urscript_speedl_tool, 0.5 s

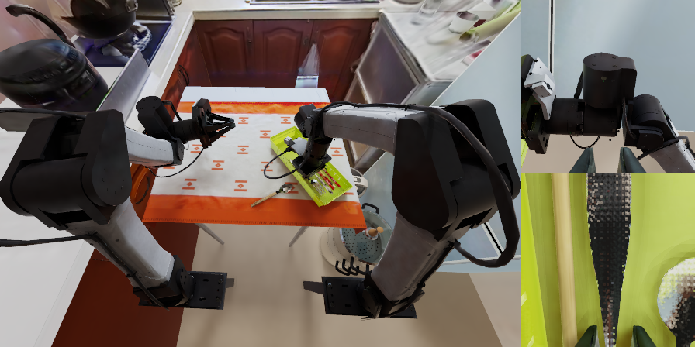R 145 542 304, 1 100 -1, 82 0 57, 16. L -93 376 375, 98 0 21, -2 -99 10, 13. Camera 558, -2 87 49, 100 2 0

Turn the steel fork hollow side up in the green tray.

speedl(in_tool([0.000, 0.000, 0.000, 0.00, 0.00, 0.00]), a=5) # right
rq_move(255) # right
speedl(in_tool([0.000, -0.001, 0.000, -0.01, 0.00, -0.01]), a=5) # left
rq_move(225) # left
